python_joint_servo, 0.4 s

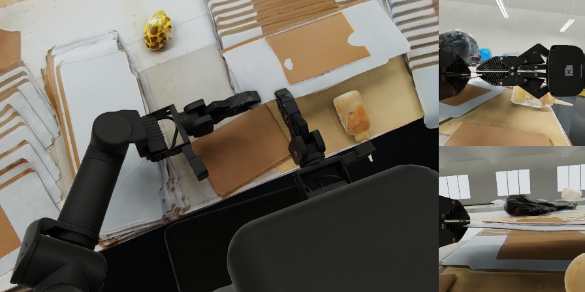R joints 35 -15 29 -114 -96 -28 13, 344 -130 88, 98 8 -17, -17 4 -98, 2. L joints -23 24 -43 -66 -75 -55 23, 354 -69 89, 13 -99 -7, -17 4 -98, 2. Camera 153 66 871, 15 -4 -99, -26 -97 0
right.servo_j([0.618, -0.263, 0.510, -1.982, -1.668, -0.497, 0.233])
right.gripper.move(0.002)
left.servo_j([-0.394, 0.425, -0.748, -1.153, -1.311, -0.959, 0.408])
left.gripper.move(0.002)

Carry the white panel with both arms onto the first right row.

right.servo_j([0.581, -0.273, 0.517, -1.950, -1.724, -0.535, 0.265])
right.gripper.move(0.000)
left.servo_j([-0.473, 0.369, -0.786, -1.041, -1.355, -0.986, 0.451])
left.gripper.move(0.000)
